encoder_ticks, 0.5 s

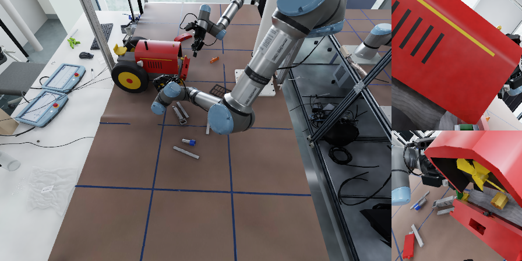R joints 31 -67 92 -16 108 58, 424 -60 182, 21 79 -57, 57 -58 -58, 1. L joints -46 -126 -69 -41 -227 110, 546 129 148, -19 -97 -15, -82 7 57, 17. Camera 375 1114 1009, 2 -56 -83, -100 -3 0
2400,1281,3100,1865,3281,2705,1,1522,619,1264,1584,-534,3303,17

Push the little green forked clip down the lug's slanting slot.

2400,1281,3100,1865,3281,2705,0,1528,621,1267,1582,-535,3308,0
